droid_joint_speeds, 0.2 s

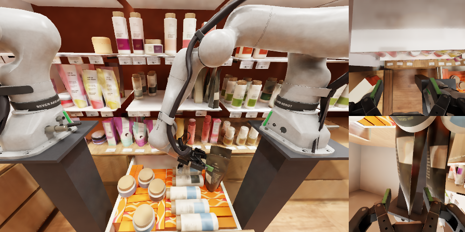R joints 76 83 4 -83 6 90 -3, -2 -205 358, -35 -91 -23, 93 -31 -17, 68. L joints 27 -86 32 -157 15 97 39, 137 683 956, 49 -1 -87, 1 -100 2, 91. Camera -427 -3 851, 89 -3 -46, -2 -100 1

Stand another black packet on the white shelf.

[0.01, 0.00, -0.01, -0.01, 0.01, 0.00, -0.01, 0.25, 0.00, 0.00, 0.00, 0.00, 0.00, 0.00, 0.00, 0.00]
